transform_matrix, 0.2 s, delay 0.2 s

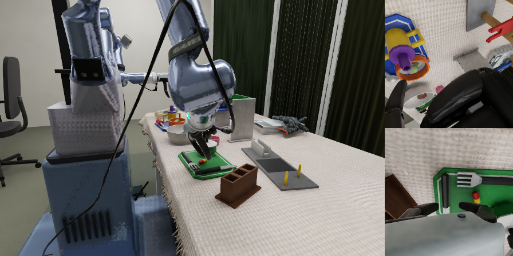R 283 -289 54, 28 -7 -96, -7 99 -9, 31, tips -11 71 132, -10 124 138, -16 85 83, -34 84 78, -53 89 76. L 341 317 169, 40 -54 -74, 89 5 45, 104, tips 19 35 127, 20 156 135, 23 85 77, 39 86 69, 57 92 62. Camera 102 -782 286, 27 92 -28, 96 -28 0
right matrix: -0.959 -0.065 0.277 0.283 -0.087 0.994 -0.069 -0.289 -0.271 -0.090 -0.958 0.054; gripper: 0.031; thumb: -0.011 0.071 0.132; index: -0.010 0.124 0.138; middle: -0.016 0.085 0.083; ring: -0.034 0.084 0.078; little: -0.053 0.089 0.076
left matrix: 0.207 0.892 0.402 0.341 0.841 0.048 -0.540 0.317 -0.501 0.450 -0.740 0.169; gripper: 0.104; thumb: 0.019 0.035 0.127; index: 0.020 0.156 0.135; middle: 0.023 0.085 0.077; ring: 0.039 0.086 0.069; little: 0.057 0.092 0.062

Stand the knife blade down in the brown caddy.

right matrix: -0.953 -0.088 0.290 0.281 -0.113 0.991 -0.070 -0.298 -0.281 -0.100 -0.954 0.048; gripper: 0.029
